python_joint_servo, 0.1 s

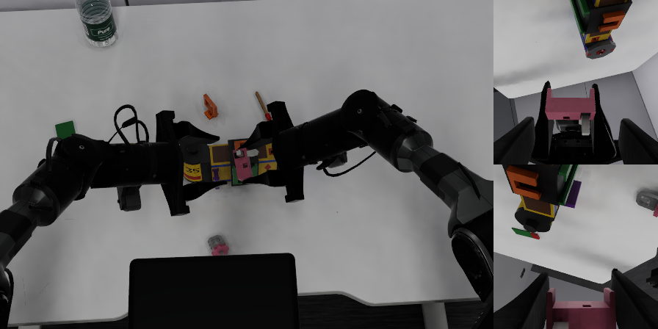R joints 27 100 -65 54 49 67, 298 -14 158, 10 70 -71, -95 -14 -27, 43. L joints -22 86 -49 -74 40 -59, 286 42 194, 26 -78 -56, 95 12 28, 59. Camera -193 17 1144, 45 -2 -89, -5 -100 0
right.servo_j([0.474, 1.740, -1.132, 0.951, 0.853, 1.162])
right.gripper.move(0.043)
left.servo_j([-0.389, 1.494, -0.852, -1.287, 0.702, -1.032])
left.gripper.move(0.059)

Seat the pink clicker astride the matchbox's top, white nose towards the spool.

right.gripper.move(0.032)
left.servo_j([-0.396, 1.492, -0.852, -1.295, 0.706, -1.034])
left.gripper.move(0.058)
